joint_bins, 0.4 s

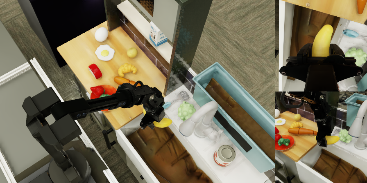R joints 1 2 37 -9 46 81, 269 -12 205, 12 -12 -99, 96 27 8, 32. Camera 45 -243 993, 27 37 -89, 81 -59 0

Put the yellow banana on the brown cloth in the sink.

115 155 140 142 85 110 135
